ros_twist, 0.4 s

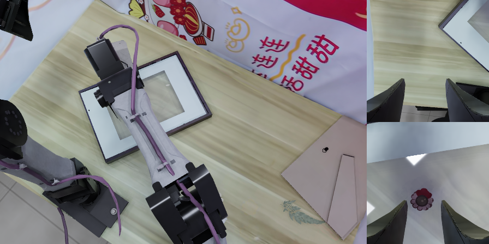R 265 284 36, 32 37 -87, 77 -64 1, 35. L 204 459 270, 36 5 -93, 18 -98 1, 42. Camera 103 2 699, 26 17 -95, 55 -83 0

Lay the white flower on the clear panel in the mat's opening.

right_twist: {linear: {x: -0.036, y: -0.090, z: 0.058}, angular: {x: -0.06, y: 0.03, z: 0.00}}
right_gripper: {position: 0.035}
left_twist: {linear: {x: 0.000, y: 0.000, z: 0.000}, angular: {x: 0.00, y: 0.00, z: 0.00}}
left_gripper: {position: 0.042}
